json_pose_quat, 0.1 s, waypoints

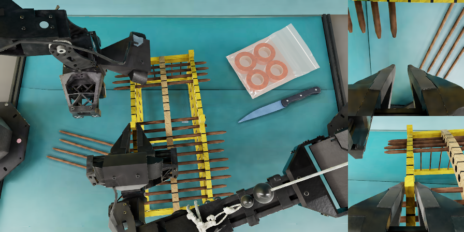R -4 85 190, 95 10 -31, 10 -99 -3, 9. L 81 167 172, 0 2 -100, -100 -8 -1, 12. Camera -135 6 694, 29 1 -96, 0 -100 -1
{"right": {"position": [-0.004, 0.085, 0.190], "rotation": [0.043, -0.809, -0.030, -0.586], "gripper": 0.009}, "left": {"position": [0.081, 0.167, 0.172], "rotation": [0.010, -0.734, 0.679, 0.006], "gripper": 0.012}}

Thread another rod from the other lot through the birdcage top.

{"right": {"position": [-0.004, 0.085, 0.179], "rotation": [0.025, -0.810, -0.041, -0.585], "gripper": 0.000}, "left": {"position": [0.052, 0.245, 0.113], "rotation": [0.005, -0.662, 0.749, -0.006], "gripper": 0.011}}
